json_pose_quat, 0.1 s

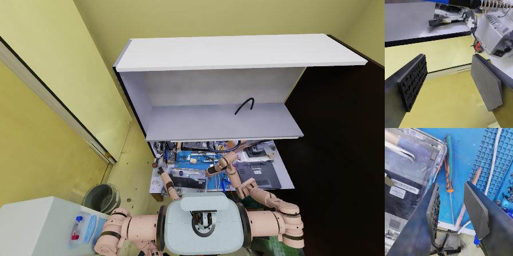R 374 -117 86, 15 11 -98, 31 -95 -6, 27. L 389 283 156, 82 49 -28, -29 -5 -96, 50. Camera -66 37 1241, 63 -1 -78, -3 -100 -1
{"right": {"position": [0.374, -0.117, 0.086], "rotation": [0.042, -0.984, -0.155, -0.080], "gripper": 0.027}, "left": {"position": [0.389, 0.283, 0.156], "rotation": [0.538, -0.673, 0.430, -0.269], "gripper": 0.050}}

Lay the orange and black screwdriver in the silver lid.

{"right": {"position": [0.373, -0.117, 0.074], "rotation": [0.041, -0.984, -0.154, -0.080], "gripper": 0.025}}
